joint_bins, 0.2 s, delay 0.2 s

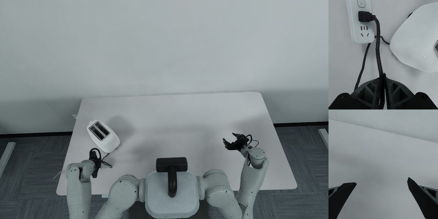R joints -117 -62 138 -114 6 35 64, 363 -408 181, 77 30 -56, 38 -92 4, 82. L joints 155 -56 -161 -135 -169 6 76, 214 427 198, 45 -5 -89, 89 7 44, 5. Camera -137 18 1308, 55 0 -84, -3 -100 -2

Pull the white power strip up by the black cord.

128 128 128 128 128 128 128 255 126 138 136 127 123 102 133 0
